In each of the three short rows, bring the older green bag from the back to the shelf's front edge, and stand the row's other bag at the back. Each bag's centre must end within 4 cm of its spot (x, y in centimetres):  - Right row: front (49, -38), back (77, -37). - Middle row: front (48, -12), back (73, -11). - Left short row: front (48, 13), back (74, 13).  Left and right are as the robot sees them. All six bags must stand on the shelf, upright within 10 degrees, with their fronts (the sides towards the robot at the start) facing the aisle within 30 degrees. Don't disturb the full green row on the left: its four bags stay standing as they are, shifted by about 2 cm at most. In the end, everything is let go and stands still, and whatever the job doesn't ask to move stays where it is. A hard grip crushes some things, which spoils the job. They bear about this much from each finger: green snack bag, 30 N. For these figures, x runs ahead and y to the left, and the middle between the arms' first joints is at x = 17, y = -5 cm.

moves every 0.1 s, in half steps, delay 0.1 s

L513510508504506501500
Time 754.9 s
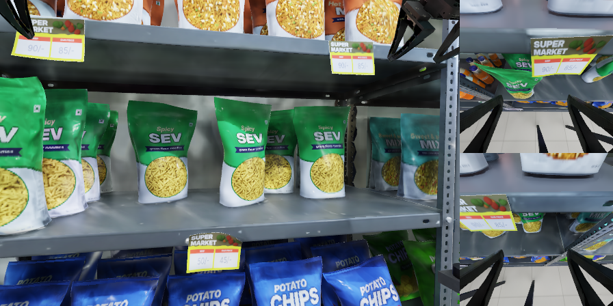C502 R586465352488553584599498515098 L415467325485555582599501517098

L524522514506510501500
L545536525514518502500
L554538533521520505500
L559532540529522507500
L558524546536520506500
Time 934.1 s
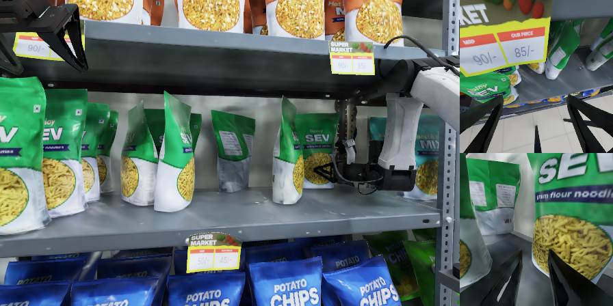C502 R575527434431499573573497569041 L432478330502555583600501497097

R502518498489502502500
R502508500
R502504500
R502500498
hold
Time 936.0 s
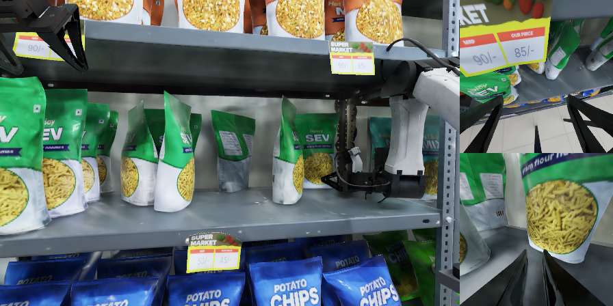C502 R581534432443504582582506557021 L432478330502555583600501497097

R568450531516538499490
R569448539517538497492
R570448545515538496494
R569446562515540496495
R571444578517540497495
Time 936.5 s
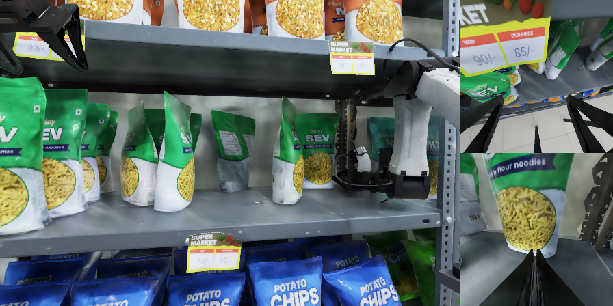C502 R590533436460503591591504540005 L432478330502555583600501497097

R559452588512534498500
R545470588506530499500
R526494579500520500500
R505514570496512501500
R491520555494504501500
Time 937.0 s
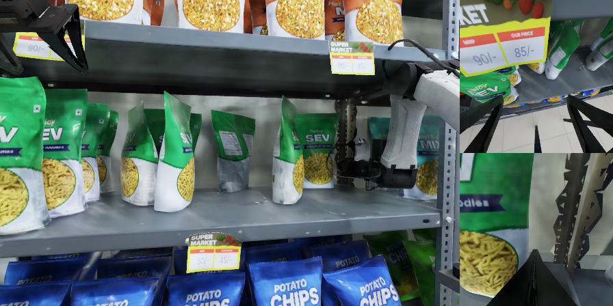C502 R600523451477495597597499523000 L432478330502555583600501497097

R485514544494498501500
R485508530496492501500
R482504522498488500500
R480504513500486500500
R474504508500482500500
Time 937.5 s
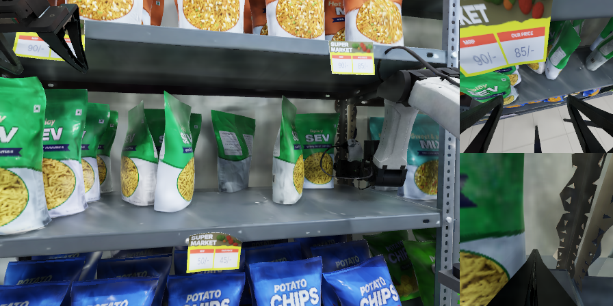C502 R598525457476497597597500524000 L432478330502555583600501497097

R468502507500478500500
R465502507500476500500
R463500506500474500500
R463500506500474500500
R463500506500472500500
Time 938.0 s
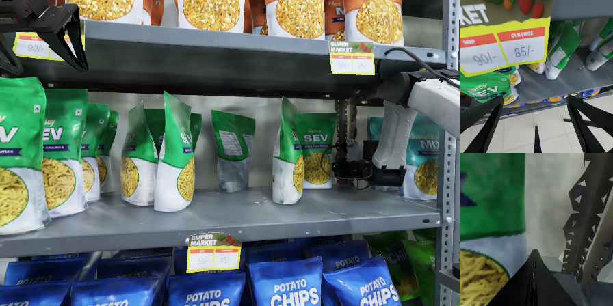C502 R596525457469498595595501531000 L432478330502555583600501497097

R461502506500472500500
R467502505500478500500
R467502503500478500500
R465502503500478500500
R467502505500478500500
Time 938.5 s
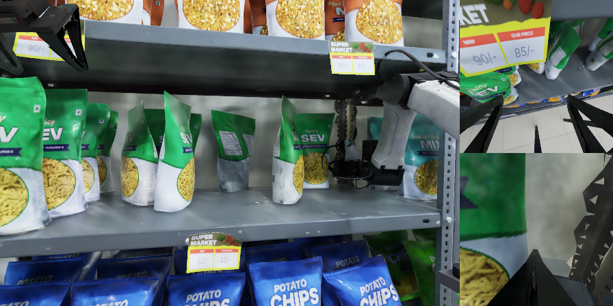C502 R593525458462497593593501538000 L432478330502555583600501497097

R467502503500478500500
R465502503500478500500
R467502503500480500500
R471502502500484500500
R475502502500486500500
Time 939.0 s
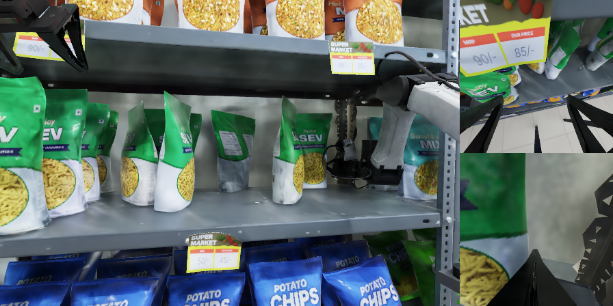C502 R591525458457497590590501543000 L432478330502555583600501497097

R475502502500486500500
R475502502500488500500
R477502503500488500500
R480502501500490500500
R482502501500492500500
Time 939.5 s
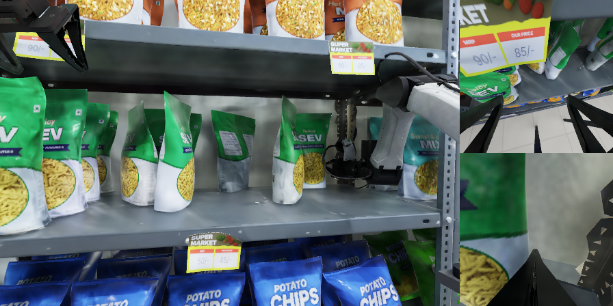C502 R589524458454497589589501546000 L432478330502555583600501497097

R486502500
R492502501
hold
hold
R504502501
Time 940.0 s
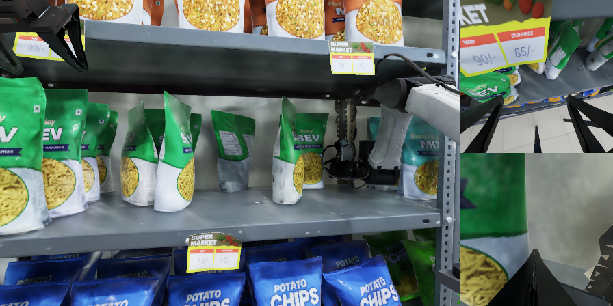C502 R587525458451497587587501549000 L432478330502555583600501497097

R506500501
R504500501
R504502501
R504502501
R504500501
R504500501
R504500501
R518502489 L508502503
R532502477 L515504504504502501500
R546506451 L531508509508506499500
R552508425502504500500 L538512514514506498500
R549494410506510499500 L548512520519504497500
R535464406513516496500 L550510528521502497500
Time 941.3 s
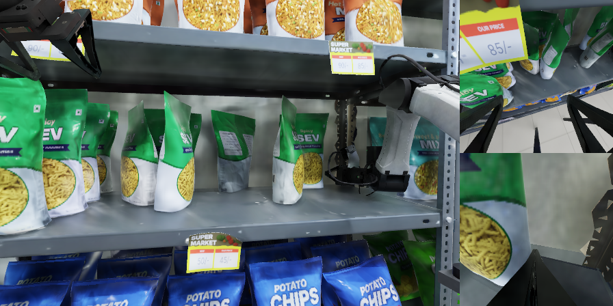C502 R591534451452503588588507548000 L439480331508553584599502489097

R516432409519518493500 L561508540525498496500
R509422414522520491500 L567506551530496492500
R511416419520524489500 L583508562532496491500
R513410419520526487500 L591510575534494489500
R514402425519524485500 L599508580532494487500
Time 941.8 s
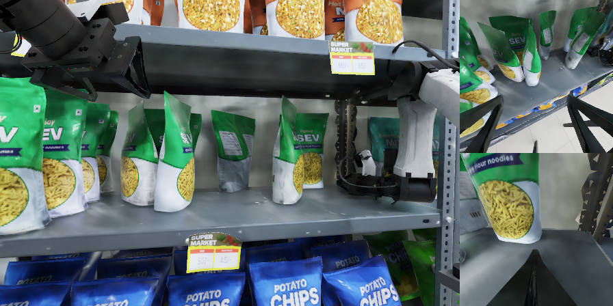C502 R591536429459509591591511540000 L460488338520544588597504476097

R515400433519522483500 L603502579535496485500
R516402436515522482500 L605490577535498481500
R515408431511520483500 L610484576536500479500
R514410423507520483500 L612482572536502477500
R515416417501520484500 L613486568534504479500
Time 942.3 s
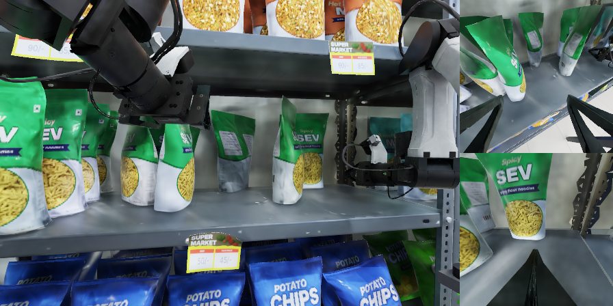C502 R589524414466510594594506533000 L482499352524536590596506473097

R514424411496520485500 L615482567536506479500
R514434411492520487500 L619480569534508479500
R517448416487518490500 L628470575536510477500
R519460418483518491500 L634466578536512475500
R518474422481518493500 L632474575532512479500
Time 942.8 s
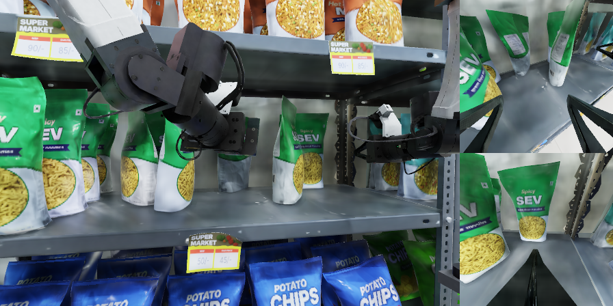C502 R588509400472512595596502528000 L501506364529525592595506469097

R514486423479516493500 L627484571529512482500
R512496423477516494500 L610490560525512486500
R512500423474514496500 L595498551520512487500
R510500421472514496500 L575500538515512492500
R508500420472514496500 L562500528511512494500
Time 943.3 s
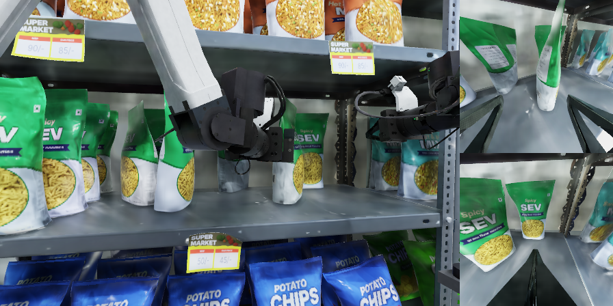C502 R588498386477519595597501523000 L522508379533510594594502466097

R505492420472514496500 L542498515509510497500
R506478422475514494500 L532500505506510499500
R503466417473514492500 L525504498504508501500
R498464413469514491500 L523506497502508500500
R488464407465512492500 L523510497502508500500
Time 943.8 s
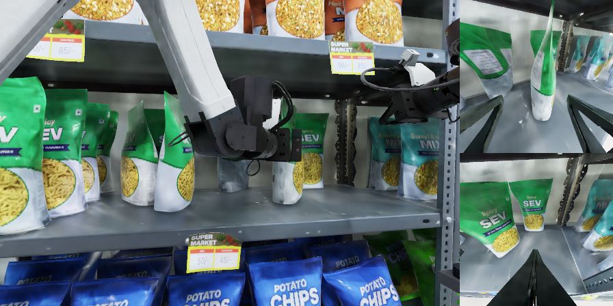C502 R587489372482531593598501518000 L525507381535506594594501465097

R480466406461512492500 L520510499502508500500
R476474411459510491500 L518508499500506500500
R472480419461510492500 L511504498
R488494433467512493500 L506496499
R502504448473516494500 L504498499
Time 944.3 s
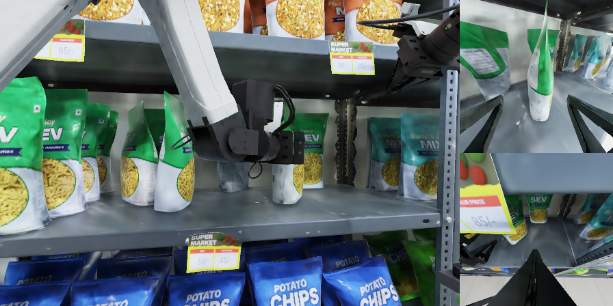C502 R579477360482546587598501519000 L527508382537506593593502463097

R517512466481518495500
R520512479489516494500
R519506485495512495500
R516496490501510496500
R513492492503508496500
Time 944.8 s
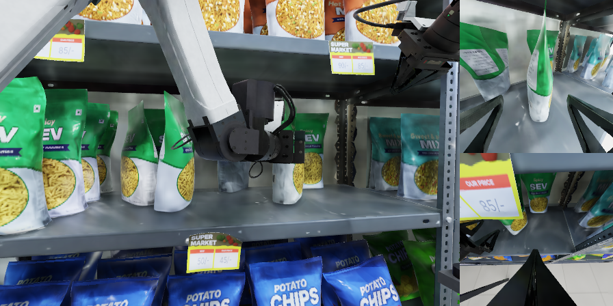C502 R579479355486557581599502515000 L527508381538505592593501462097

R513488494505508495500
R511488496507506495500
R507490495507504497500
R503492496
R500494498
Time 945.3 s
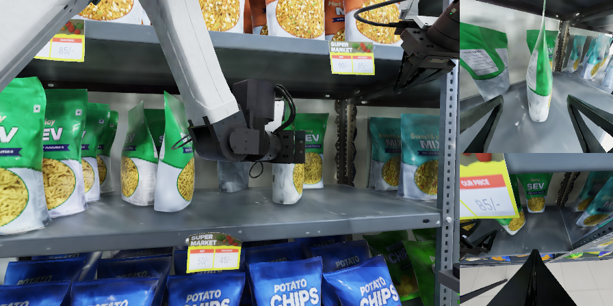C502 R580478355490556582599500513000 L527508381538505592593501462097

hold
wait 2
L512508512502498500500
L525516524504496501500
L536526542504494501500
L536534552506494501500
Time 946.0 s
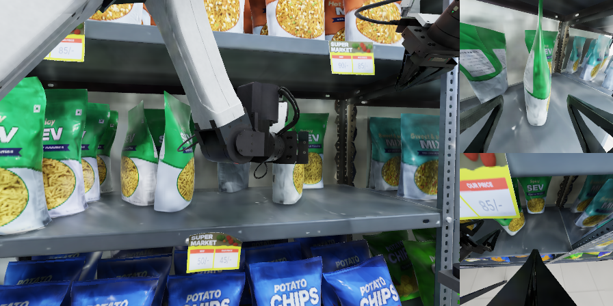C502 R580478354490555583599500512000 L531509384538504592592501462097

L529530557506494501500
L519526560506494501500
L511522556506494501500
L501520559504494501500
L495524556504494503500
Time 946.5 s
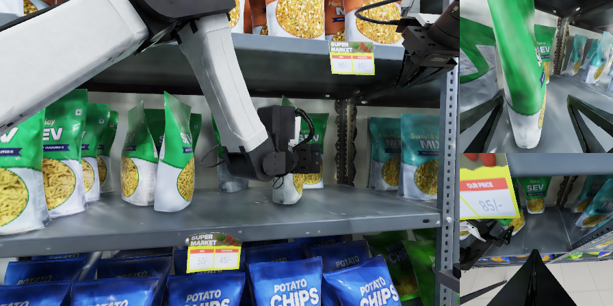C502 R580478354490555583599500512000 L540514394537500593593500463097

L494528550
L495526534
L493522519
L490518511497500506500
L490516511497500506500
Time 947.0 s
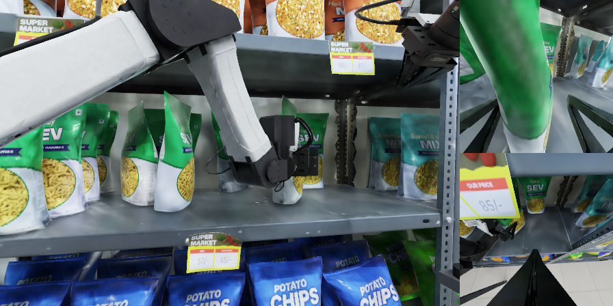C502 R580478354490555583599500512000 L541515399535498593593500465097

L490516511497500506500
L490516511497500506500
L490516511
L491514509
L493514505
L495510503
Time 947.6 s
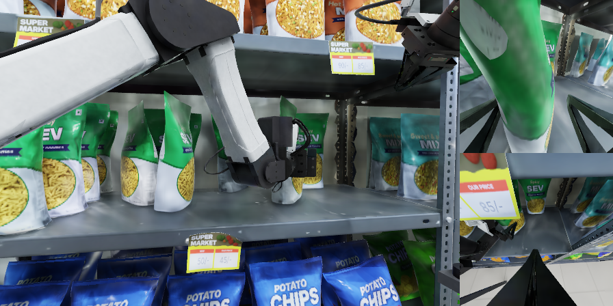C502 R580478355490555583599499512000 L540516400536499593593501464097

L498506500
hold
hold
L500500500500498500495
L498500500500498500495
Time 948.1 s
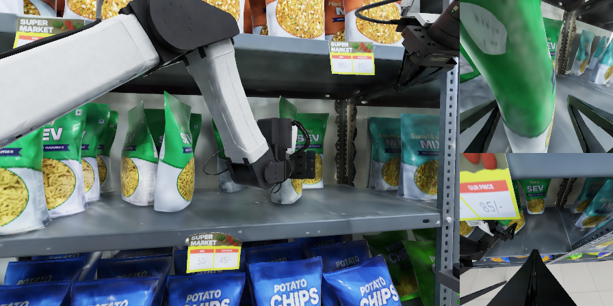C502 R580478355490555583599499512000 L539517400536500593593502464096

L500500500500498500490
L500498500502498500490
L500498500502498500490
L500498498500500498490
L502496498500500498490
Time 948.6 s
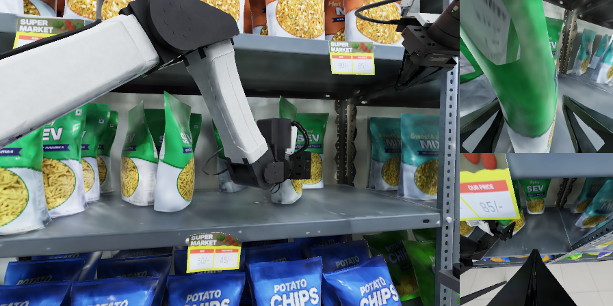C502 R580478355490555583599499512000 L539517401535500594594503465078

L505498497501502496490
L507498495501502496490
L507496495501502496490
L507498497501502496490
L502496498501502496490
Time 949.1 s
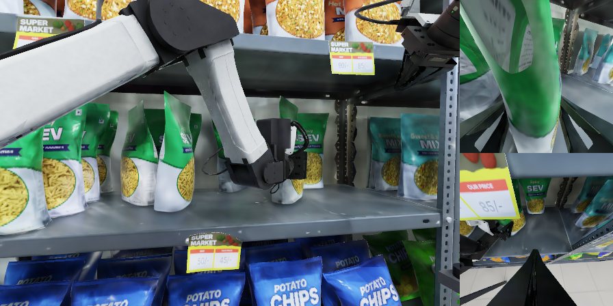C502 R580478355490555583599499512000 L538518401534500594594504466066

L502498498501502496490
L502496498501502496495
L502496498501502496495
L502498498500502498495
L502498498500502498505
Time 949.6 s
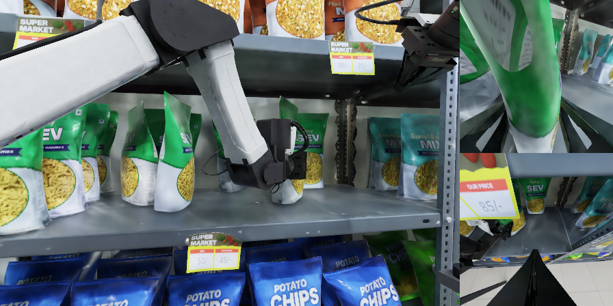C502 R580478355490555583599499512000 L538518401534500594594503466066

L502498498
hold
hold
hold
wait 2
L511496494500506500500
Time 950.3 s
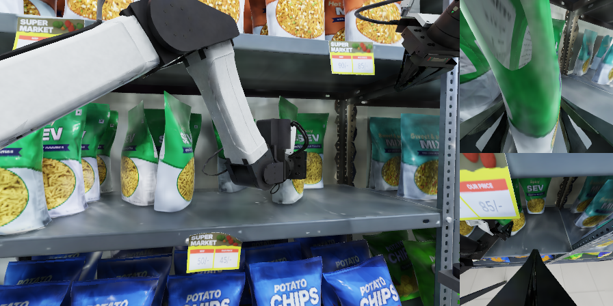C502 R580478355490555583599499512000 L538517401534500594594502466066

L520492489500512500500
L531490481500520500500
L543486474500526500500
L554486466500534502500
L565486458502540502500
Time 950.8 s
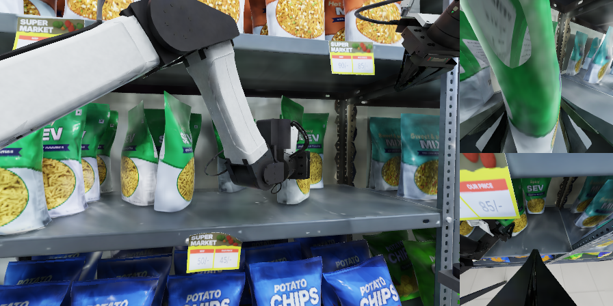C502 R580478355490555583599499512000 L542517399542499591591501458066

L573486451502544502500
L579486446502546502500
L582486442502548502500
L584488442502550502500
L584488442502550502500
